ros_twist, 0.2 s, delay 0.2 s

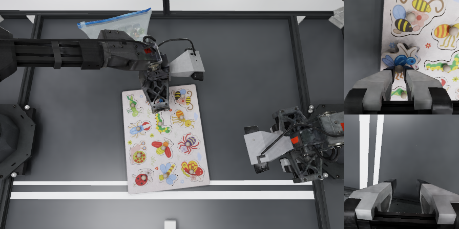R -40 -264 102, 0 -1 -100, 98 18 0, 31. L 133 38 37, 0 2 -100, -97 -23 0, 11. Camera -130 -13 704, 29 1 -96, 0 -100 -1

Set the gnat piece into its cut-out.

right_twist: {linear: {x: 0.000, y: 0.000, z: 0.000}, angular: {x: 0.00, y: 0.00, z: 0.00}}
right_gripper: {position: 0.031}
left_twist: {linear: {x: -0.010, y: 0.008, z: 0.003}, angular: {x: -0.01, y: 0.00, z: 0.02}}
left_gripper: {position: 0.000}
